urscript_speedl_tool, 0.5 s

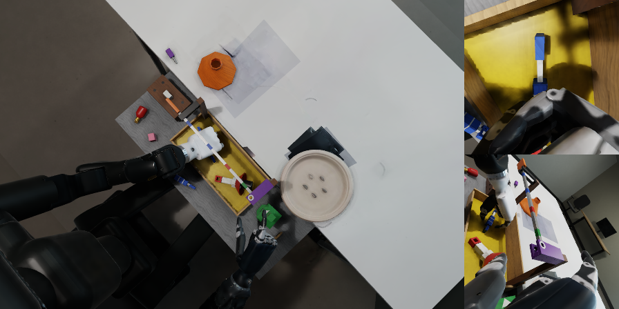R 40 926 -66, -17 20 97, 61 -75 26, 90, tips -22 59 177, -19 165 182, -23 87 125, -40 84 125, -57 84 116. L -72 1136 125, 5 99 -13, 90 1 43, 39, tips 21 91 170, 22 153 175, 26 104 118, 46 107 114, 62 108 107. Camera 1102, 0 100 10, 100 0 0

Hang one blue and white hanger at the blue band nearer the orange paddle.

speedl(in_tool([0.000, 0.000, 0.000, 0.00, 0.00, 0.00]), a=5) # right
rq_move(0) # right
set_thumb([0.000, 0.000, 0.000]) # right
set_index([0.000, 0.000, 0.000]) # right
set_middle([0.000, 0.000, 0.000]) # right
set_ring([0.000, 0.000, 0.000]) # right
set_little([0.000, 0.000, 0.000]) # right
speedl(in_tool([-0.004, -0.001, 0.005, -0.02, -0.01, 0.00]), a=5) # left
rq_move(195) # left
set_thumb([0.000, 0.011, -0.002]) # left
set_index([0.000, -0.013, -0.002]) # left
set_middle([0.000, 0.000, 0.000]) # left
set_ring([0.000, 0.000, 0.000]) # left
set_little([0.000, 0.000, 0.000]) # left
